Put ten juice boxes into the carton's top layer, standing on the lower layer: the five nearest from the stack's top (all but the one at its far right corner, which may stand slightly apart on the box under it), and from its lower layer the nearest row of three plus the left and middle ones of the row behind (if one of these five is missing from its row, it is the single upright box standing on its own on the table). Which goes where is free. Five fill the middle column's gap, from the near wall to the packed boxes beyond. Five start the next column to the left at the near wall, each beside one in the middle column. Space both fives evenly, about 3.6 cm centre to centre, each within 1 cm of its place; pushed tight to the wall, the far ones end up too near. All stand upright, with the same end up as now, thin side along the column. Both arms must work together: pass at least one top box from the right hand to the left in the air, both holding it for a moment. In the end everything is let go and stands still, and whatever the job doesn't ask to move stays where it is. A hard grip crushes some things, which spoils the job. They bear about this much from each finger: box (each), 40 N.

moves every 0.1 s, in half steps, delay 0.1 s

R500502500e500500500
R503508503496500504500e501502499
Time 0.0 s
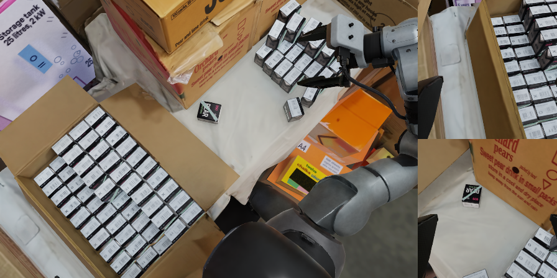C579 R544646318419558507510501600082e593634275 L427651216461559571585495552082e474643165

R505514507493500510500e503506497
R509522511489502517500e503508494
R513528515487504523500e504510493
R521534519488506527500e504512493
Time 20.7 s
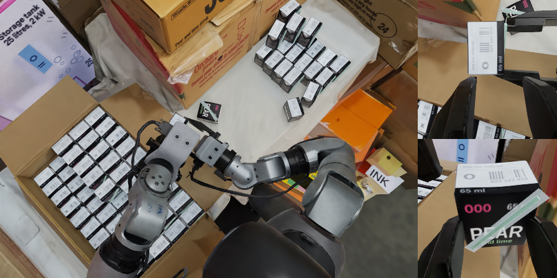C579 R484678295420504560559486579040e566672278 L485666285513578562582527449033e464635220

R494482492505498507500 L499480513509500502500
R495480493503498508500 L500480511509500502500
R494480492503498508500 L500480511509500502500
R495484493502498507500 L500484508506500503500
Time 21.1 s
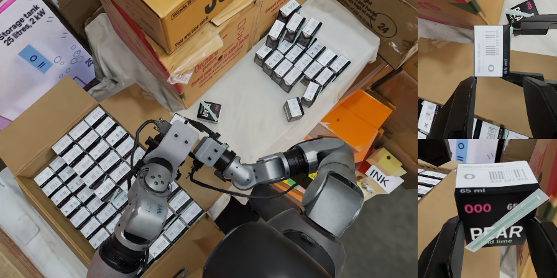C579 R484678295421503561560485579040e566672278 L484665286512577563582529450033e464635220

R496488496 L503490506
R497492497 L500494503
R499496499 Le498492496
hold
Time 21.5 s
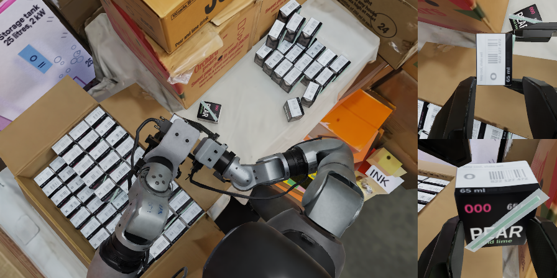C579 R483677294420501560559486579040e566673278 L484663287511575565581531451033e464634220

L500504497
L503506497
L501504499
hold
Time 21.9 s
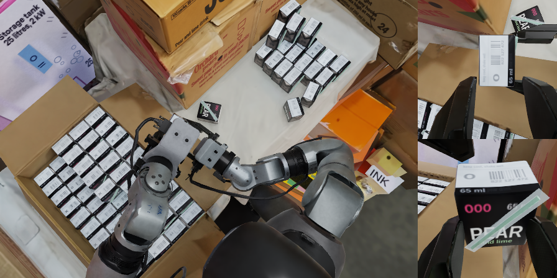C579 R483676294420501560559486579040e566673278 L484663287511575565581531451033e464634220

hold
hold
hold
hold
L500508508501500499516
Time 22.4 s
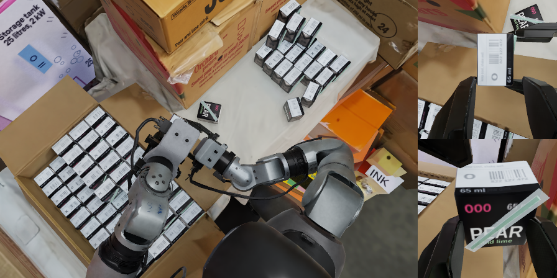C579 R483676294420501560559486579040e566673278 L484663286511576565581531451033e464634220

L502516515501500499516
L502526524501500499509
L501528528
L500524524
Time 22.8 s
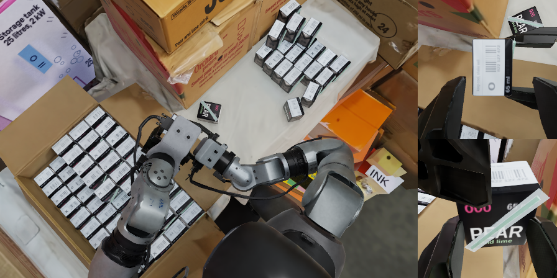C579 R483676294420501560559486579040e566673278 L485666289512576564582529450048e465635222

L498518520
L496508510
L497502506
hold
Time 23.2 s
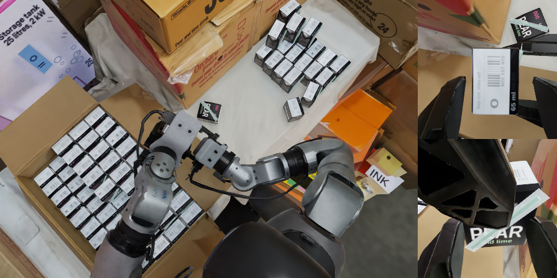C579 R483676294420501560559486579040e566673278 L485669292512575565582529451049e466637223

hold
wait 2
L499500501500498500470
L500500500500498500470
L500500500500498500482
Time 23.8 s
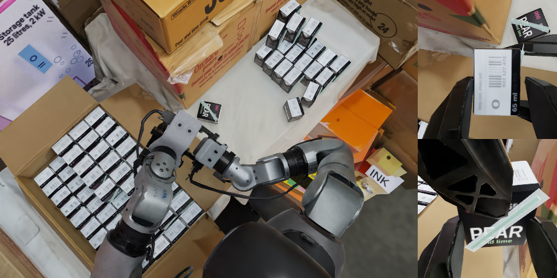C579 R483677294420501560559486579040e566673278 L485669292511575565582530451031e466637224

L504500498499500499494
L503500497499502499495
L501500499499502499495
L501500499500500500495
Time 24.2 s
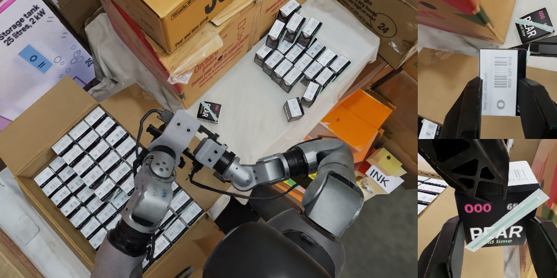C579 R483677294420501560559486580040e566673278 L484669292510575565582530452023e466637224

L503500500500500500505
hold
hold
hold
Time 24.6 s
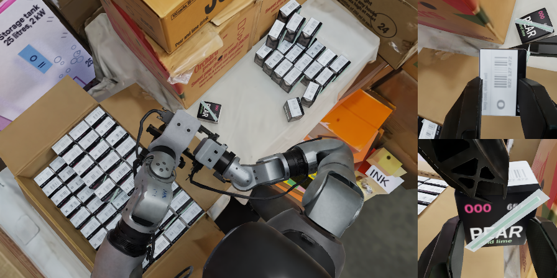C579 R483677294420501560559486580040e566673278 L484669292510575565582531452023e466637224

R500500500501500499528
R500500500500500500528
R499500499500500500517
L497498503
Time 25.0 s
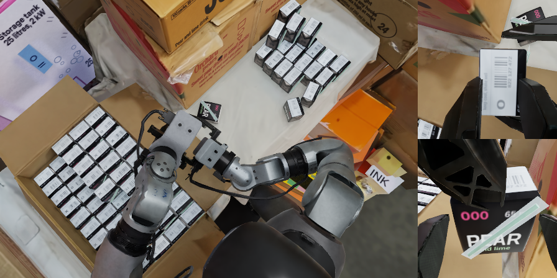C579 R484676294420500560560486579066e566673278 L485670292511576564582529451023e466637224

L497498503
hold
hold
R521502489
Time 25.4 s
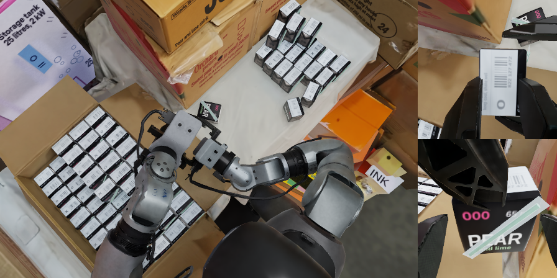C579 R483676294420500560560486579067e567672278 L485670292511576564582529451023e466637224

R542502479
R577500484497500500500 L494498489499502499500
R596498496496502502500 L491496478496502499500
R614498532493508502500 L484494447491506498500
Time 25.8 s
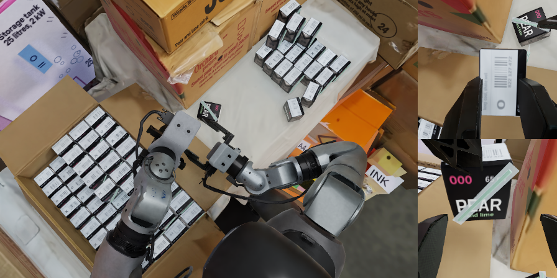C579 R493679292421504561560485578067e574668276 L484669291511576564582529451023e465637222

R618496560490510505500 L481492423487510493500
R621498584487512505500 L479494407484514494500
R620502597485516505500 L485498407484516491500
R622502604485518505500 L487502409484516491500
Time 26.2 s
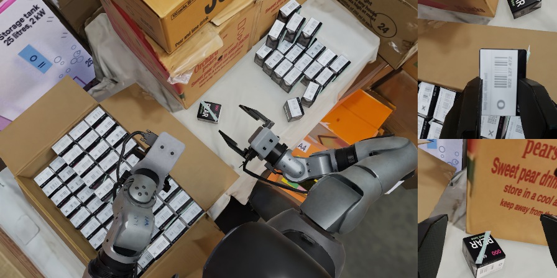C579 R516680302425509565564487576067e589652275 L478668278515579559581524447023e461634211

R626504608486518503500 L482506407483516492500
R629504611490518502500 L482510407483516492500
R630506612492520500500 L479512407483516492500
R636508612491520498500 L479516407483514492500
